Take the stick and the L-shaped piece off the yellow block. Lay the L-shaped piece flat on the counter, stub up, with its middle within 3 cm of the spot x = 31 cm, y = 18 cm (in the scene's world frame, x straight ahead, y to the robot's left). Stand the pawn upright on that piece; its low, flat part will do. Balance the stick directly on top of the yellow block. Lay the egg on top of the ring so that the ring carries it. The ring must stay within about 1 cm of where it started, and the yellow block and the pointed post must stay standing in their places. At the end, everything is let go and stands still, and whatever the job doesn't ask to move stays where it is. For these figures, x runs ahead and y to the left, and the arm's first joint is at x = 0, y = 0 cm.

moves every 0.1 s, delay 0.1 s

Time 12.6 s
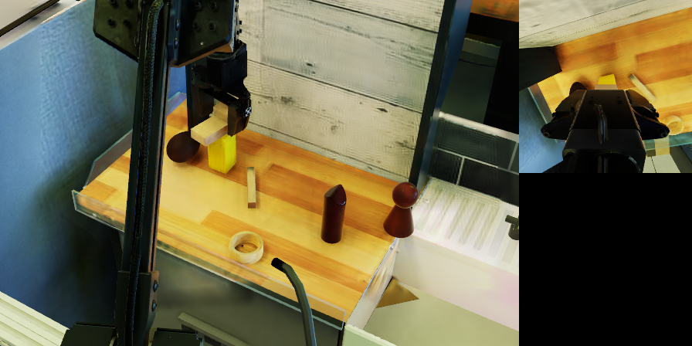C541 R491632427499600501428499569049

R500502498499500500490
R500502498499500500495
R500502498499500500477
R500502498499500500479
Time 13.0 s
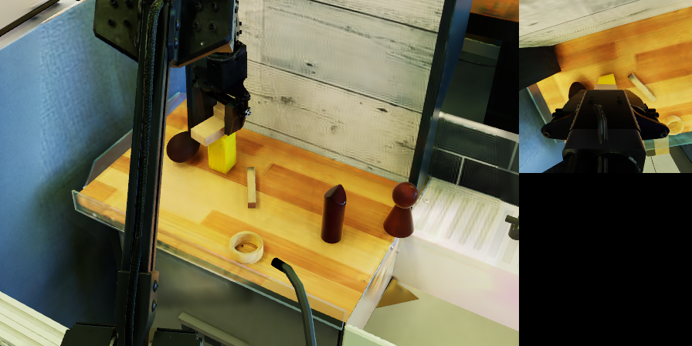C541 R491633427499600501428499569034

R500501499500500500488
R500501499500500500490
R500500500500500500490
R500500500500500500490
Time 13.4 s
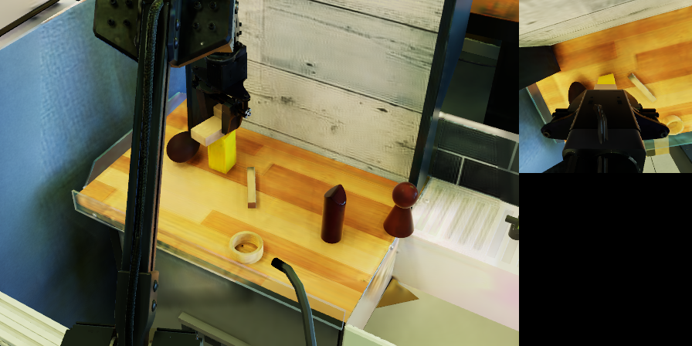C541 R491633427499600501428499569028

R499488500
R500476501
R498474494
R495476487500500500490
R489485478502500500490
R484497473503500500490
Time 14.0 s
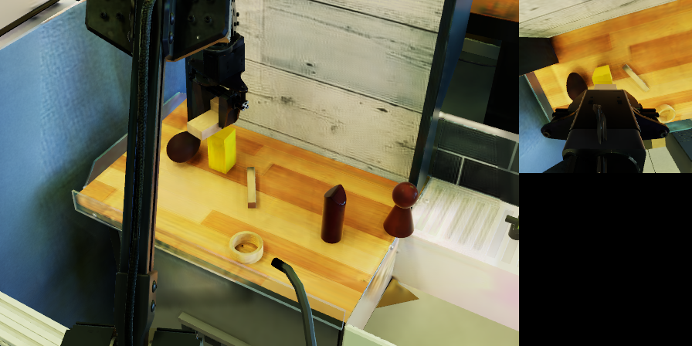C541 R489628422499600498428501570028

R487498480503500500490
R488503484503499500490
R488513482
R491511485
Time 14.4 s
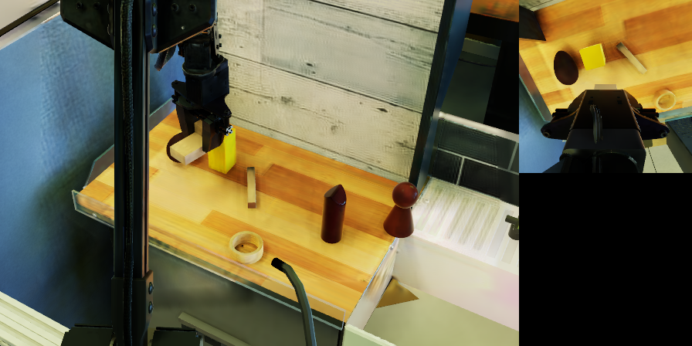C541 R485631412500600499429500570028

R494512493
R496515498
R497517496
R497515497
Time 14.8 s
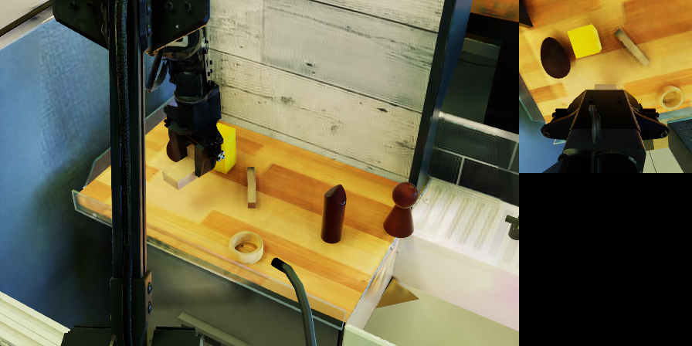C541 R483637409500600501428499569028

R497514496
R498508499
R499506501
R499506502
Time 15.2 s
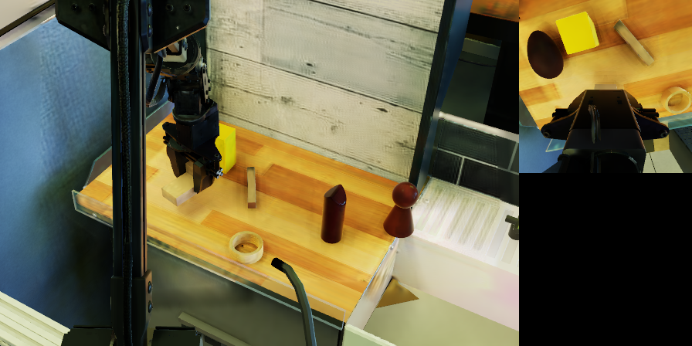C541 R482641408500600501428500569028

R499507501
R499507502
R499507501
R499506501
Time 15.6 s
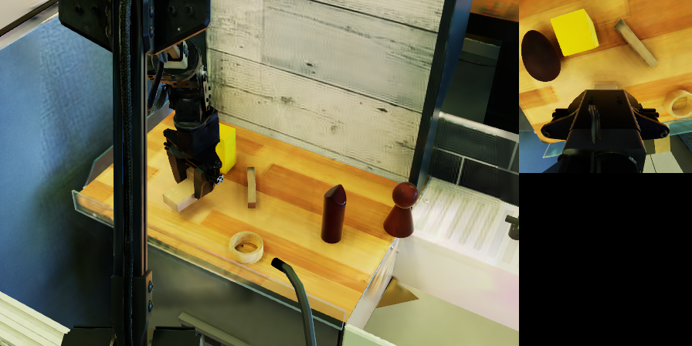C541 R482644408500600501428500569028

R499503501
hold
R499499502
hold
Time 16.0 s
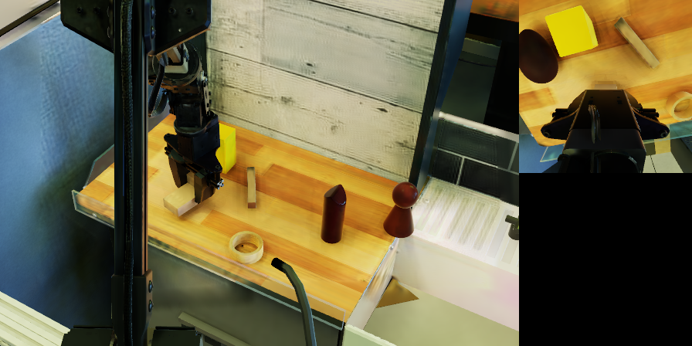C541 R482646408500600501428500569028

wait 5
R500502501
R500504500
R502505499499501501490
R504504499
R504503500
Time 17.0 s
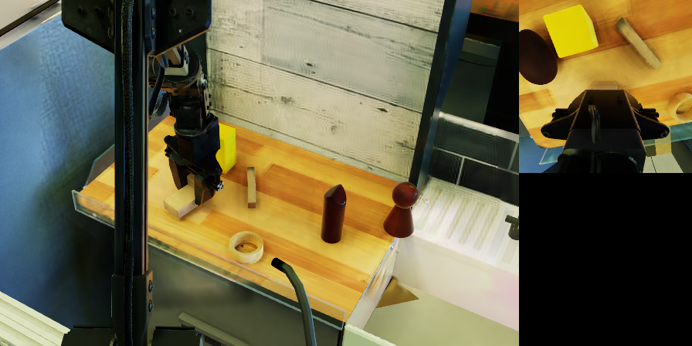C541 R482647408501600501428500569028

R503502500
R502501500500501501515
R501500500500501501515
R501500500500500501511
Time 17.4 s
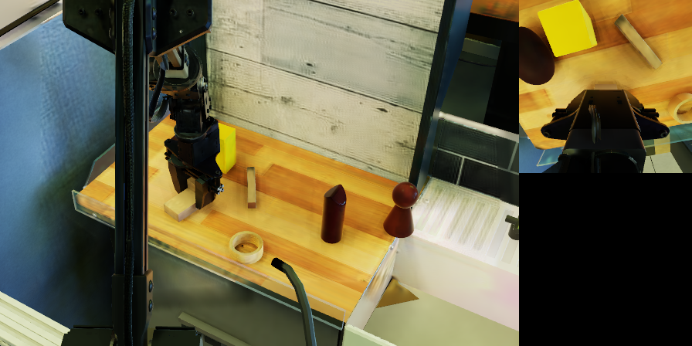C541 R482648407500600500428500569036

hold
hold
hold
hold
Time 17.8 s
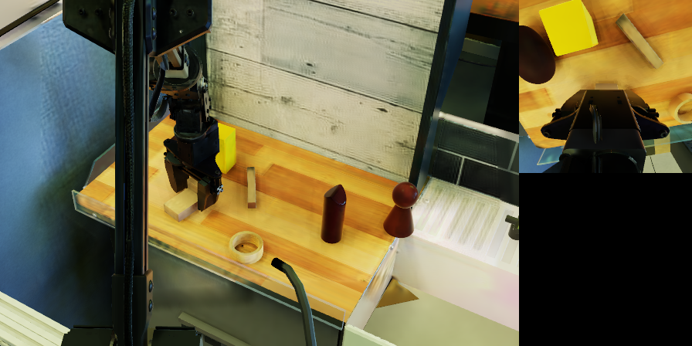C541 R482647407500600500427500569042

R501489500
R501479500
R499470502503500496500
R497462504507499492500
R491463515512498489506
R487468524515498488506
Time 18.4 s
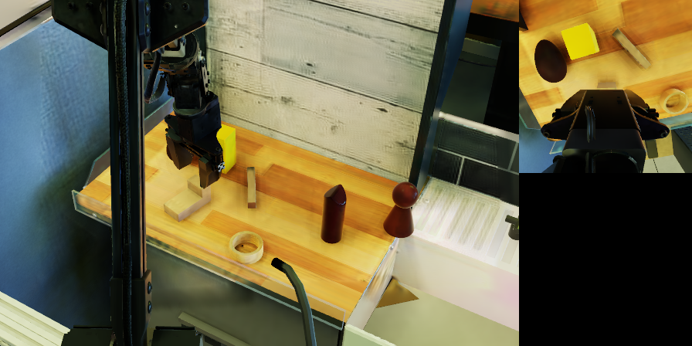C541 R483637409505600506430499571043

R480481529515497488500
R479490529513497488500
R483497519507497493500
R484502515506497494500
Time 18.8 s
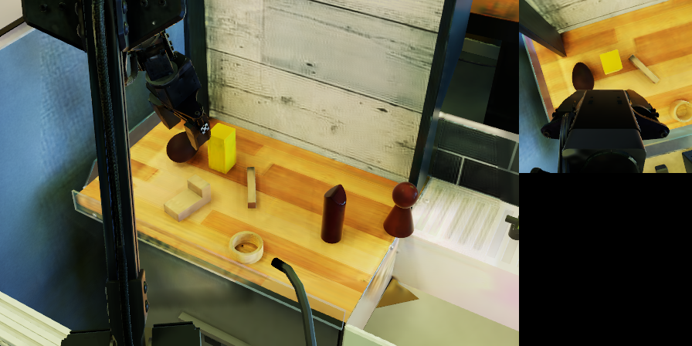C541 R479630419521595523429499571047

R488504515507498493500
R488504515506498494500
R489504512504498495500
R492502508503498496500
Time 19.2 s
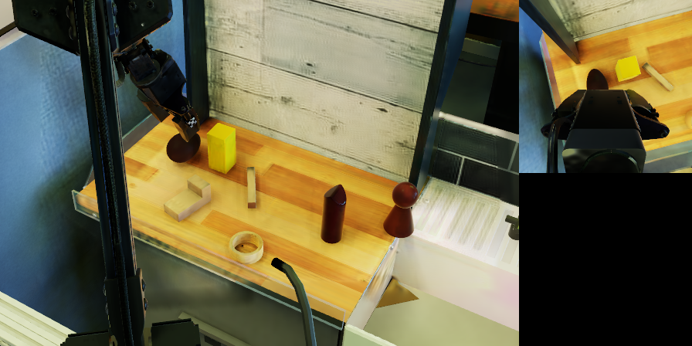C541 R476631425529591530429499570047

R495504504502499497500
R496506503502499497500
R496507503503499498500
R496507502503499498500
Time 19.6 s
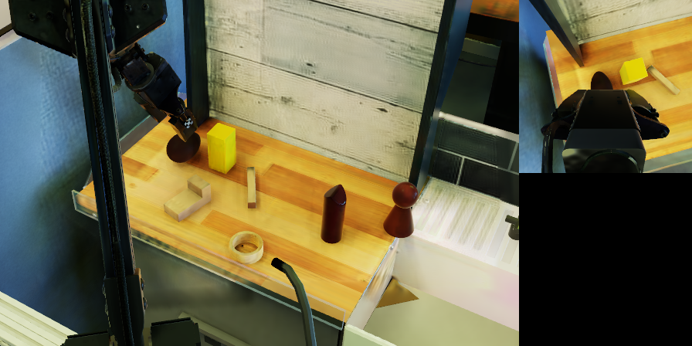C541 R476633426532589533429499570047

R495508501502499497500
R496506501501499497500
R496504500
R497501500
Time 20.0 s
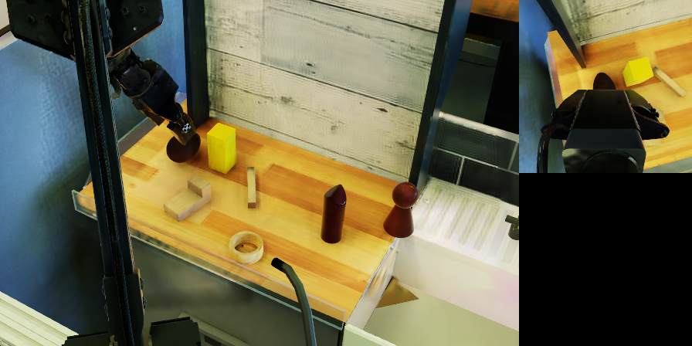C541 R475635427534587535429499570047

R498500500
hold
hold
R498500500
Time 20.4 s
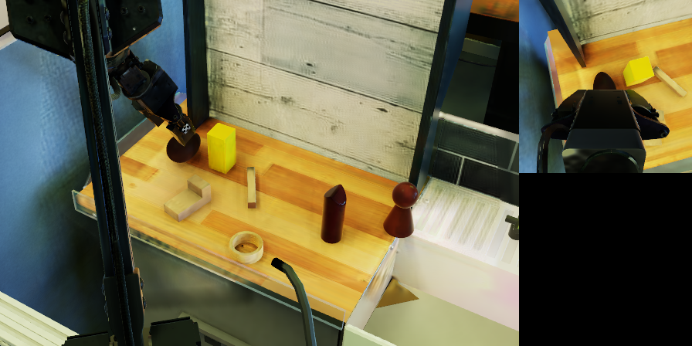C541 R475635427534587535428500570047

hold
hold
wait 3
R504505503501501500500
R509509505501502500500
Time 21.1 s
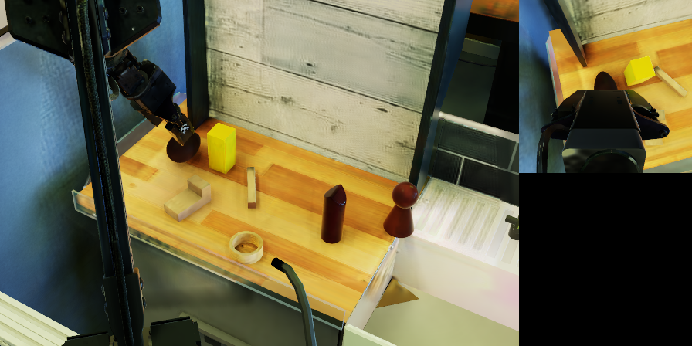C541 R475635427535587536428500570047

R510516506
R509521507
R507520504
R507519502
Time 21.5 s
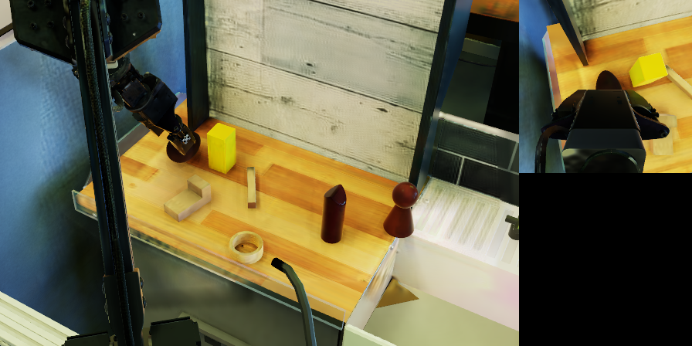C541 R475641429534587537428500569047

R505513501
R504508501
R504504502
R504501502
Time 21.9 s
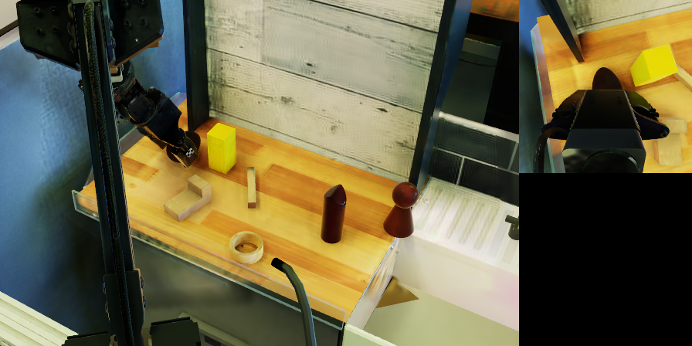C541 R475646429534587536428500569047

R504500501
R503499502
R504499502
R504499501
R503500501
hold
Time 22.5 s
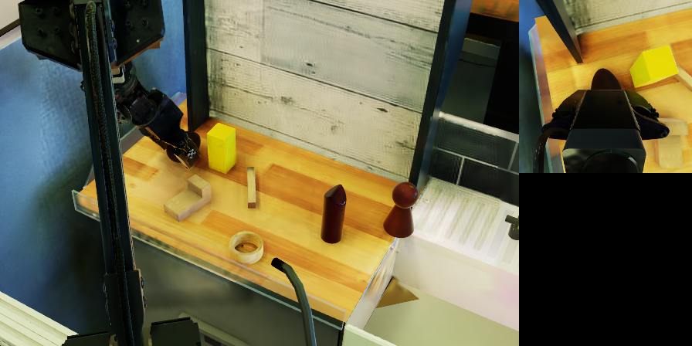C541 R476646429535587536428500570047

R501501500500500500481
R500501500500499500481
R500500500500500500489
R500500500500500500489
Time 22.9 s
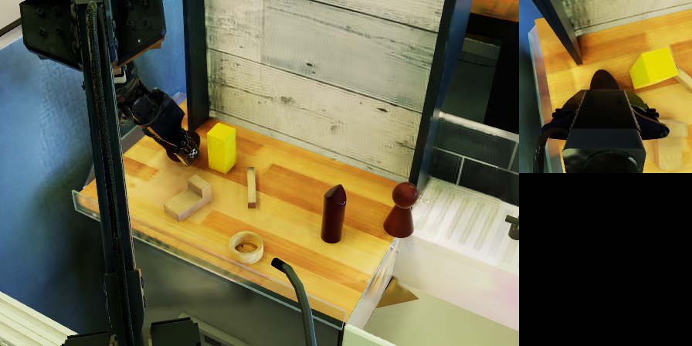C541 R476646429534587536428500569040

R500500500500500500489
hold
R500489498499501500490
R501478496498502501490
R497462496499503501490
R494444499501506501490
R494445493502506500490
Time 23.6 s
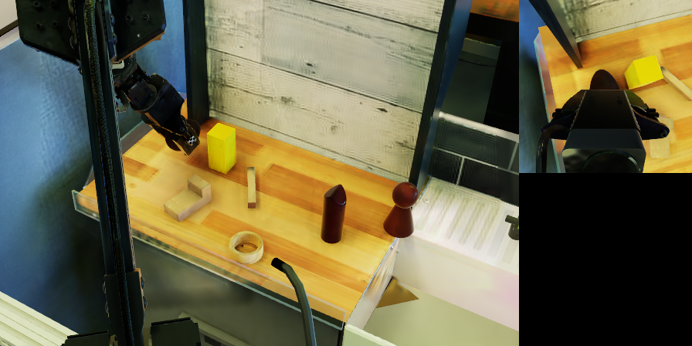C541 R477639428536587533430502572040

R496453488501505501490
R501472480502504501490
R503491474502503500490
R509502470501504500490
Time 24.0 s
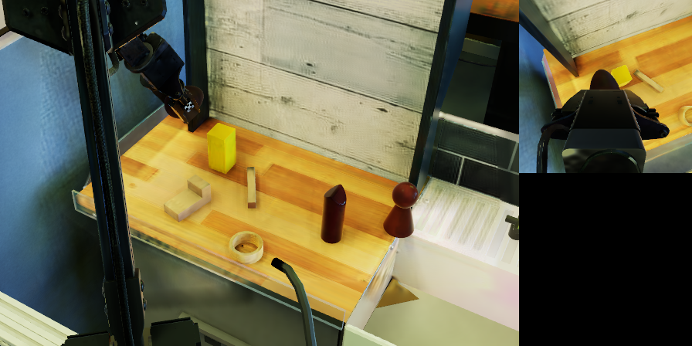C541 R479625423539587530438500578040

R514504471501504500490
R518504470501505500490
R513501480501504500490
R514502479501504500490
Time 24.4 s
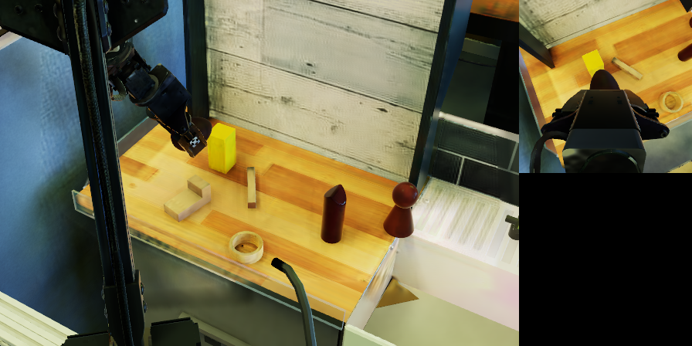C541 R482628411540587528441500581040

R517506474501505500490
R521508467500506500490
R514503480500504500490
R514503481500504500490
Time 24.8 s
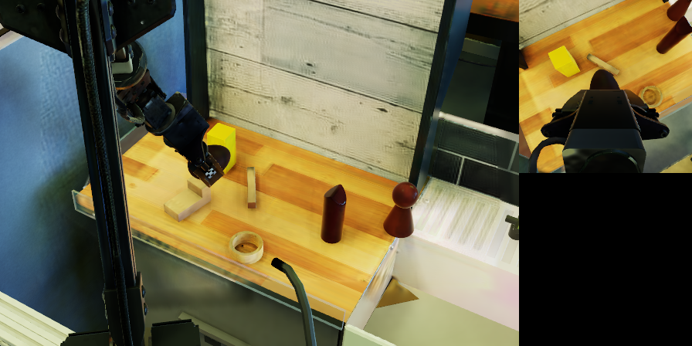C541 R488631401542587526447500585040

R517507475501505500490
R520509469500505500490
R515505480500504500490
R512504484500504500490
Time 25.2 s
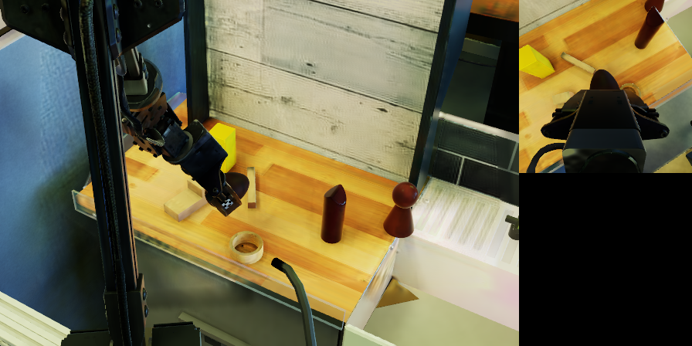C541 R493634392543587524451500587040

R511506484501503501490
R510507483500503500490
R510505486500503500490
R506503491
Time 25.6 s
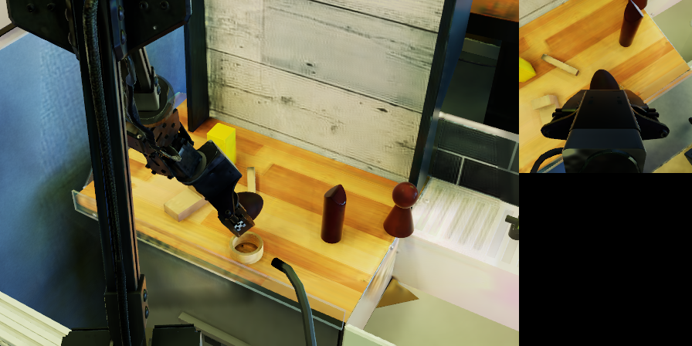C541 R497637387544587523454499589040

R504504494
R502505497500501500490
R501508496
R501508496498501500490
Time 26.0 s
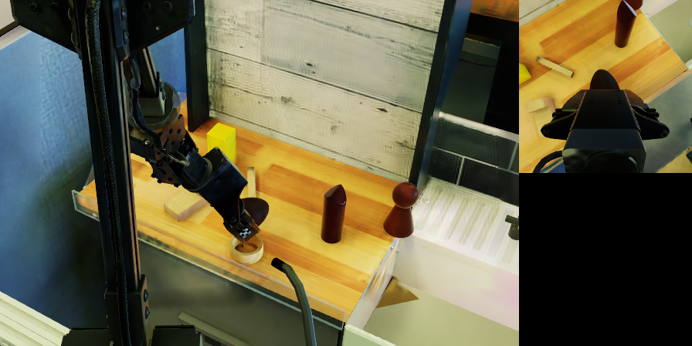C541 R498638386544586524456498590040

R501509496
R500508496
R500505498
R500502498
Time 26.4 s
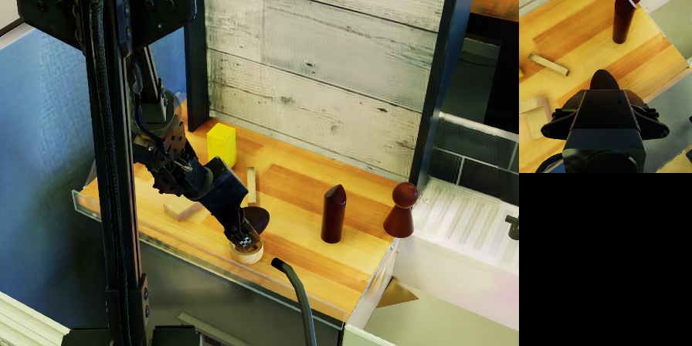C541 R499640385545587523456499590040

hold
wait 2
R500503499
R500506498
R500508497
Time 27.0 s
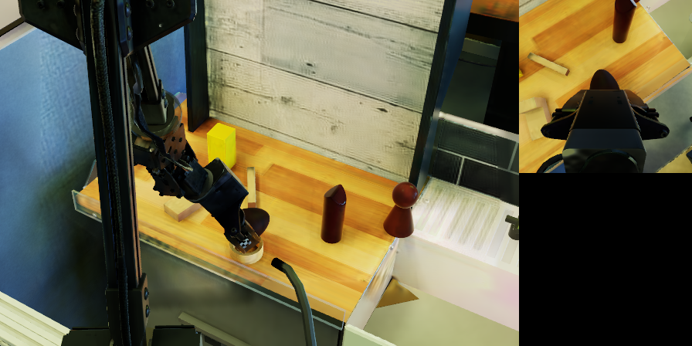C541 R499641385545587523456499590040

R500507497
R500505497
R500502498
R500501498499500500514
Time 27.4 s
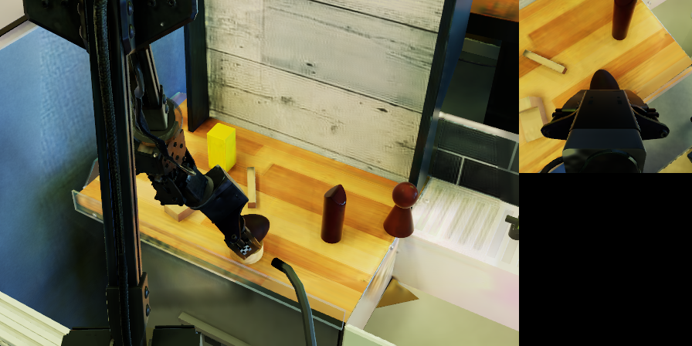C541 R499643385545587523456499590040

R500501499499500500512
R500501499499500500509
hold
hold
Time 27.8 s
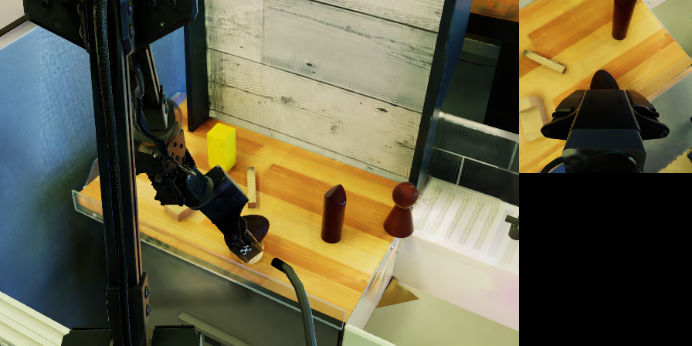C541 R499643385545587523456499590050

hold
hold
R501489500500501500500
R502478500500502499500
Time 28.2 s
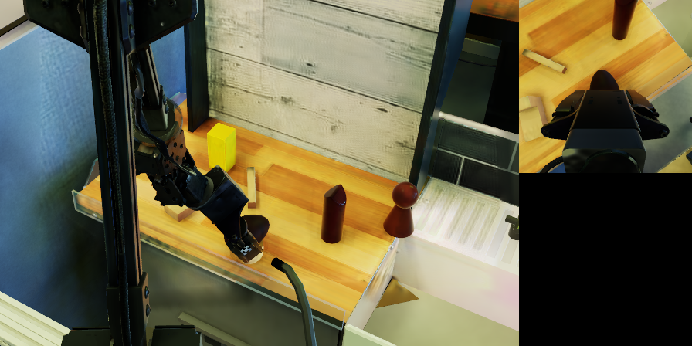C541 R499643384544587522455501589050

R503467502502502500500
R503460506503499500500
R515465509503494502500
R527473512502490504500
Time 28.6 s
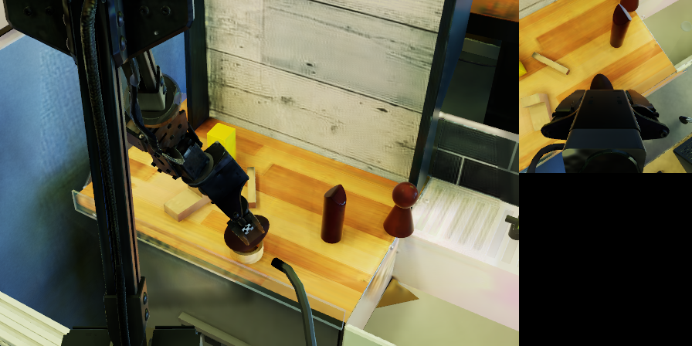C541 R499633384543588521450504587050

R526483509503497503500
R531489506502498502500
R534492507498492503500
R540492508499494503500
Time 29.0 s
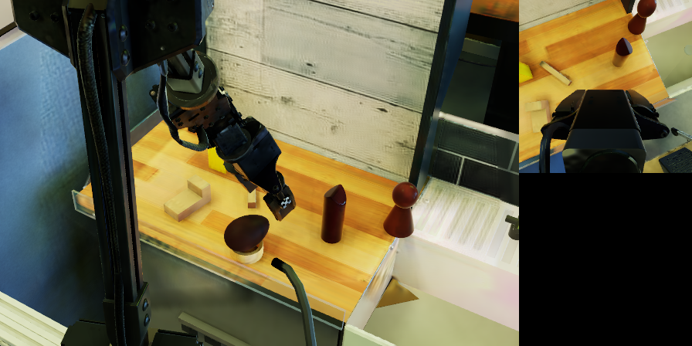C541 R508628387536590524437504578050

R543493506499495503500
R543495504497494503500
R541496503497495503500
R541497503497494504500
